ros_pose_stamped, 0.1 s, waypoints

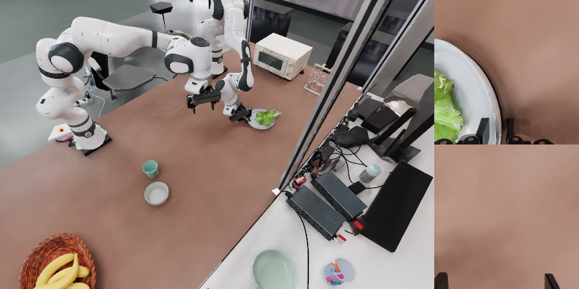R 514 -81 310, -1 0 -100, -46 -89 0, 89. L 552 267 19, 34 42 -84, -53 -65 -54, 20. Camera 1101 -596 1036, -43 45 -79, 72 70 0
right_pose: {position: {x: 0.5138, y: -0.0810, z: 0.3096}, orientation: {x: -0.972, y: 0.236, z: 0.004, w: 0.000}}
right_gripper: {position: 0.0886}
left_pose: {position: {x: 0.5516, y: 0.2666, z: 0.0193}, orientation: {x: -0.902, y: 0.324, z: -0.095, w: 0.267}}
left_gripper: {position: 0.0198}

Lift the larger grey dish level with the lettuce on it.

right_pose: {position: {x: 0.5136, y: -0.0807, z: 0.3100}, orientation: {x: -0.972, y: 0.233, z: 0.004, w: -0.001}}
left_pose: {position: {x: 0.5520, y: 0.2666, z: 0.0193}, orientation: {x: -0.903, y: 0.324, z: -0.094, w: 0.265}}
left_gripper: {position: 0.0001}
